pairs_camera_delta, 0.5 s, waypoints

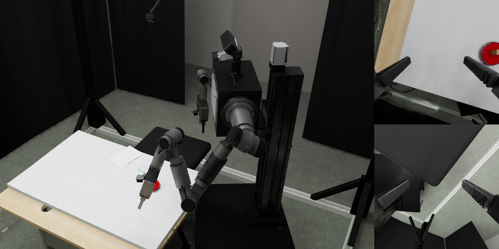R 85 9 2373, -2 83 56, -13 -55 82, 92. L -177 295 1636, -32 74 58, 17 -56 81, 92. Base. Head 0 45. Camera 1286, 0 -83 -56

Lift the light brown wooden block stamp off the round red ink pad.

R: position x=-142 y=+23 z=-101 rotation rx=-4.0 ry=-22.5 rz=-1.9 | L: position x=-1 y=-22 z=+31 rotation rx=+3.8 ry=+20.0 rz=+17.5 | base forward=+0 left=+0 turn_left=+0.1 | head pan=+0.0 tilt=-0.1
